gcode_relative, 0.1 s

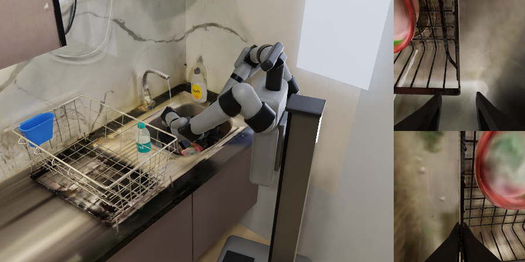R 314 -234 -112, 10 -10 -99, 97 -23 12, 3. L 489 -105 -72, 30 -12 -95, 26 97 -4, 36. Camera -302 1412 1174, 32 -76 -56, -92 -39 0

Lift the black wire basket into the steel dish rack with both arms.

T1 G91 G1 X0.0 Y0.0 Z0.0 A0.0 B0.0 C0.0 S0.0
T2 G91 G1 X-1.2 Y0.6 Z-9.9 A0.0 B0.2 C0.1 S35.9
